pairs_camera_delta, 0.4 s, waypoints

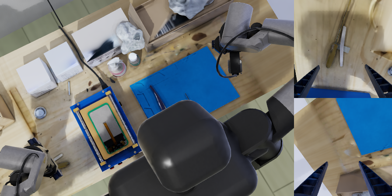R 294 -179 1282, 18 7 98, -98 11 17, 69. L -343 216 1302, -1 17 98, -61 -78 13, 101. Camera 1381, 0 -17 -99

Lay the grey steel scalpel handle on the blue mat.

R: position x=+0 y=+0 z=+0 grip=+1 | L: position x=+15 y=-7 z=+15 rotation rx=+0.2 ry=+1.3 rz=+5.3
